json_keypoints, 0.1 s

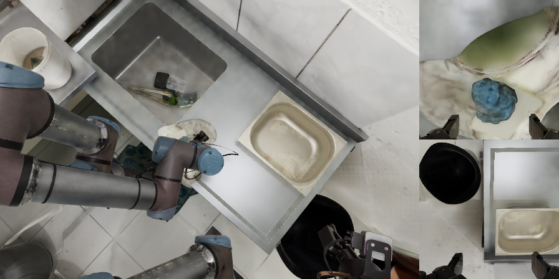R 373 -345 1300, 45 1 -89, 0 100 1, 88. L 316 143 935, 3 44 -90, -100 5 0, 88. Camera 264 -24 1893, 13 12 -98, 66 -75 0
{"right": {"points": [318.9, -346.4, 1407.3, 373.6, -398.6, 1299.7, 373.1, -291.0, 1301.0]}, "left": {"points": [312.6, 90.0, 1042.7, 261.9, 145.3, 934.7, 369.4, 139.9, 935.1]}}

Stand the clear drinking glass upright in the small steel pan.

{"left": {"points": [334.4, 141.2, 1096.9, 283.0, 190.3, 986.4, 390.2, 186.7, 986.9]}}
